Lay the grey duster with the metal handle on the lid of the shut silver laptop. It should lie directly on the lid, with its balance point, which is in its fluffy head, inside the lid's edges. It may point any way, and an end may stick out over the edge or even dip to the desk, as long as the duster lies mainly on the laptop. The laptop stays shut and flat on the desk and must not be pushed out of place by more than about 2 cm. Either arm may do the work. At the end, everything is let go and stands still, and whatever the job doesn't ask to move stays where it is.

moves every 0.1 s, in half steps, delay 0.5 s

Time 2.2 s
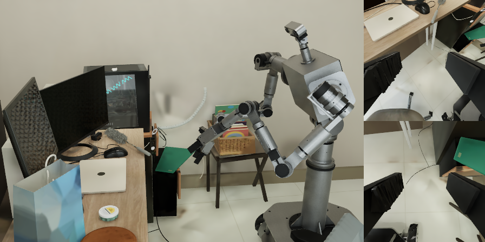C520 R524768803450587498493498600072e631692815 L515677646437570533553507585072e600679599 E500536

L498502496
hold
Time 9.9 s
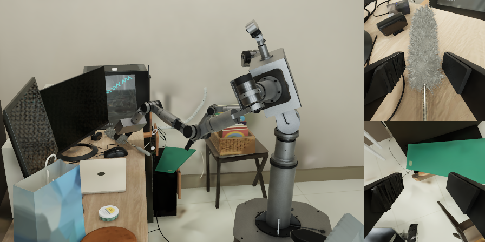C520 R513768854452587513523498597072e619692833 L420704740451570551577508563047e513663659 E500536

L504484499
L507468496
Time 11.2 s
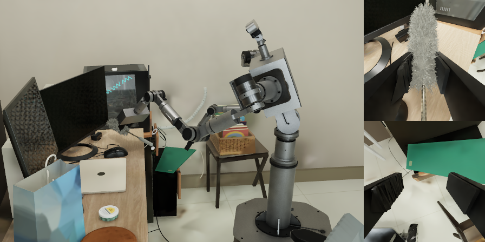C520 R513768854452587513523498597072e619692833 L425689734451571551577509563030e512664654 E500536

L486500425502504500490
L484500407500506498490
L481498390500504498490
L482496385500506500490
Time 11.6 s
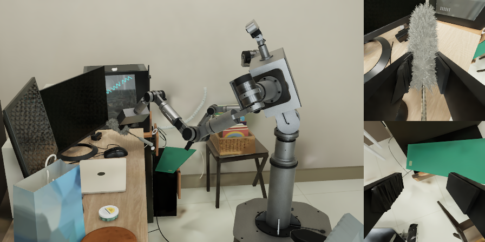C520 R513768854452587513523498597072e619692833 L425689733451570551578509562030e512665653 E500536

L481500381500506500490
L479498382500504500490
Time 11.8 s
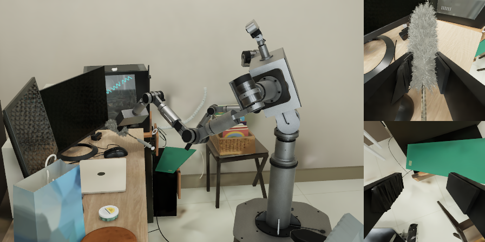C520 R513768855452587513523498597072e619692833 L424688728452570552579509561030e511666649 E500536

L479498382500504500490
L479498382500506500490
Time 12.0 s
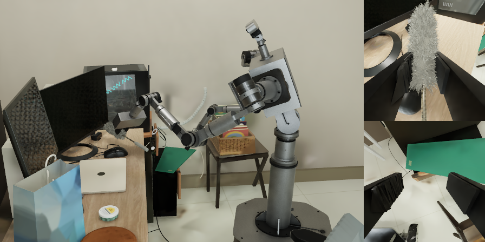C520 R513768855452587513523498597072e619692833 L422688717454571553580508559030e510667642 E500536

L481498383500506500490
L479498384500506500490
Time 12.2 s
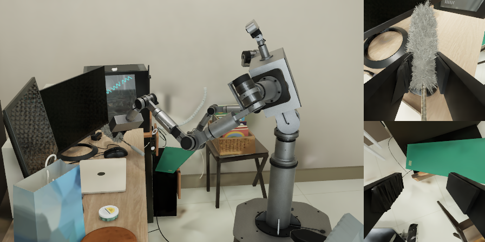C520 R513768855452587513523498597072e619692833 L420688705455571555582508557030e510667634 E500536

L482504397
L485508411502502500490
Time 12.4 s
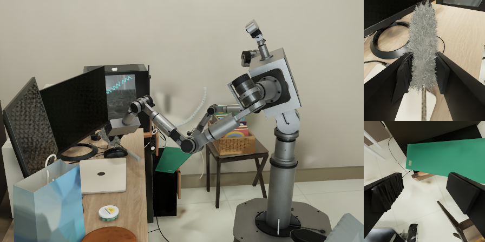C520 R513768855452587513523498597072e619692833 L418688689457571556584508554030e509666624 E500536

L487522421
L488534425
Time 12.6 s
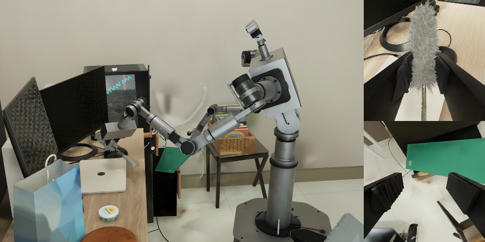C520 R513768855452587513523498597072e619692833 L416687680458571557585508552030e509665619 E500536

L492540442
L493540457
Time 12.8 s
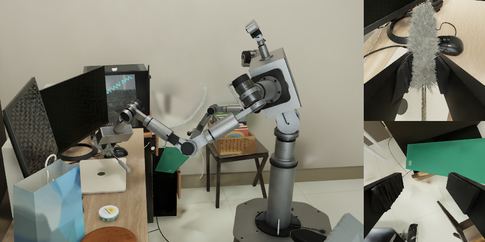C520 R513768855452587513523498597072e619692833 L414688665460571558586508550030e509662611 E500536

L497534476
L499530488
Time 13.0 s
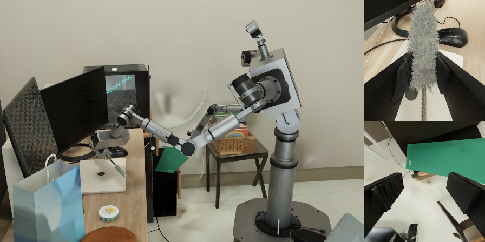C520 R513768855452587513523498597072e619692833 L413690657461571559587508549030e509661608 E500536

L499524496
L500518500
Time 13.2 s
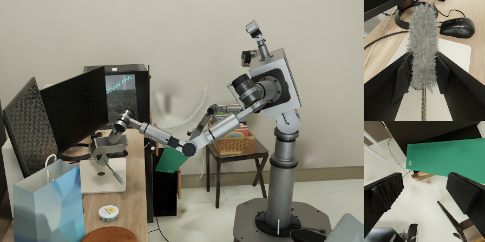C520 R513768855452587513523498597072e619692833 L412694650461571559587508549030e509661605 E500536

L500508500
hold
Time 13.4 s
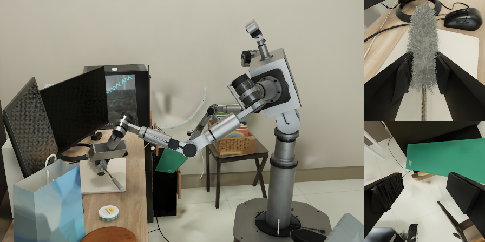C520 R513768855452587513523498597072e619692833 L411697647461571559587508549030e510661604 E500536

hold
hold
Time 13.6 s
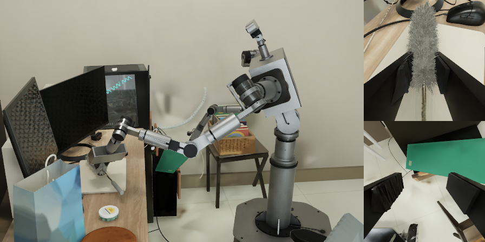C520 R513768855452587513523498597072e619692833 L411700646460571558587508549030e510661604 E500536

L500502500500500500533
L500502500500500500533
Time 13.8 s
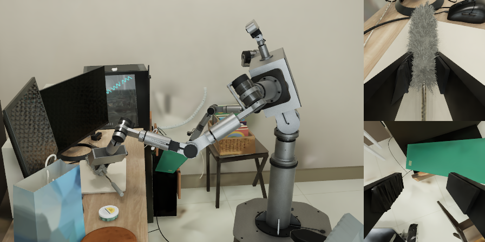C520 R513768855452587513523498597072e619692833 L411701646460571559587508549030e510662604 E500536

L500500500500500500518
hold
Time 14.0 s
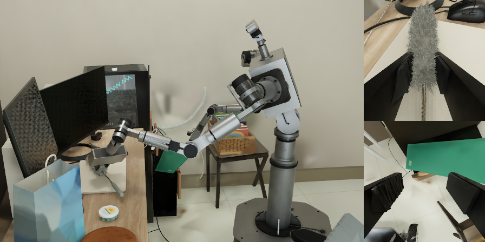C520 R513768855452587513523498597072e619692833 L411701646460571559587508549030e510662604 E500536

hold
hold
L505478493500500500504
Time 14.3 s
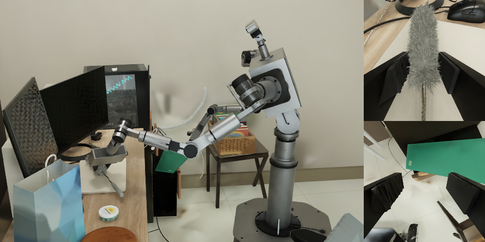C520 R513768855452587513523498597072e619692833 L411701646460571559587508549053e510662604 E500536

L509456486
L517440476500500500507
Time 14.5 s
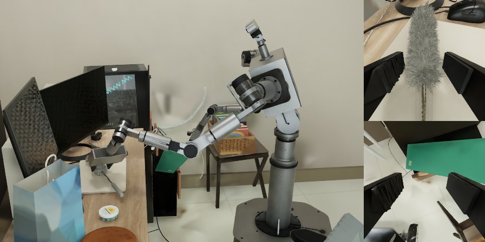C520 R513768855452587513523498597072e619692833 L411701646460571559587508549062e510662604 E500536

L526430470500500500507
L545428464
L565432460
L560446463
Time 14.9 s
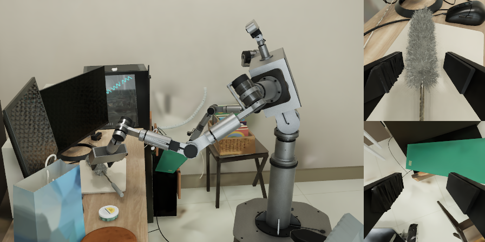C520 R513768855452587513523498597072e619692833 L412697645460570559587508549066e511661603 E500536

L550456467
L527478482
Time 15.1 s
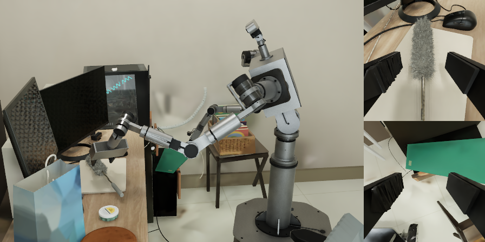C520 R513768855452587513523498597072e619692833 L414691643461571559587507549071e511660600 E500536

L505496495
hold
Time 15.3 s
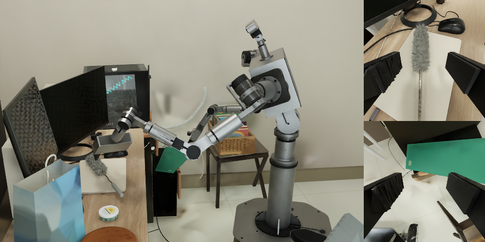C520 R513768855452587513523498597072e619692833 L420683639461570559587507549072e513660596 E500536

hold
hold
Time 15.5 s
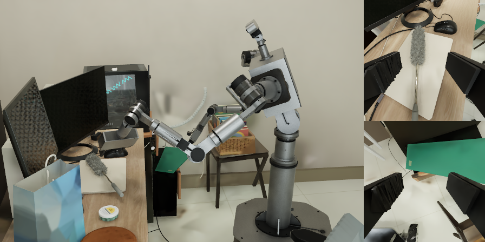C520 R513768855452587513523498597072e619692833 L426677635461570559587507549072e517660592 E500536

hold
hold
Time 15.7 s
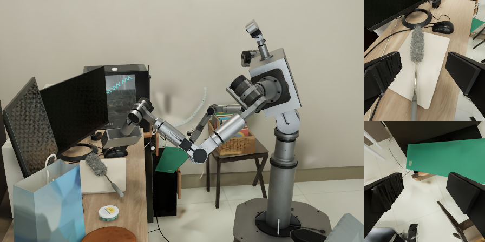C520 R513768854452587513523498597072e619692833 L429675633460570559587508549072e518660590 E500536

hold
hold
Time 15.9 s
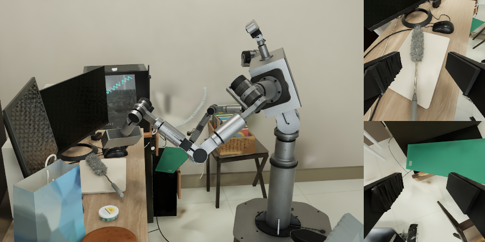C520 R513768854452587513523498597072e619692833 L429675633460571559587508549072e518660589 E500536

hold
hold
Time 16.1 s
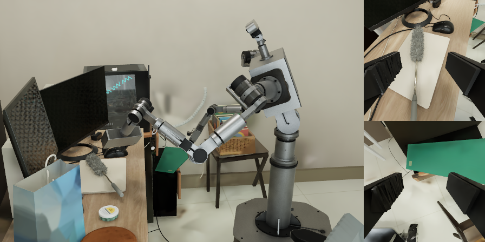C520 R513768854452587513523498597072e619692833 L429675633460571559587508549072e518660589 E500536

hold
hold
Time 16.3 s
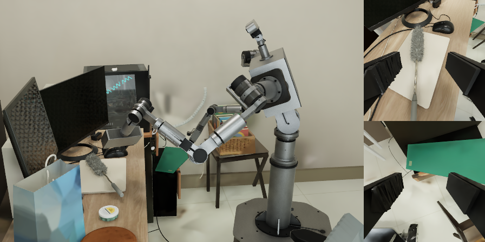C520 R513768854452587513523498597072e619692833 L429675633460571559587508549072e518660589 E500536

hold
hold
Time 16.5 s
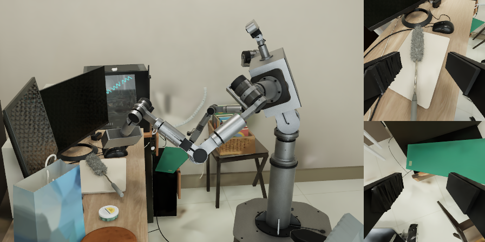C520 R513768854452587513523498597072e619692833 L429675633460571559587508549072e518660589 E500536

done
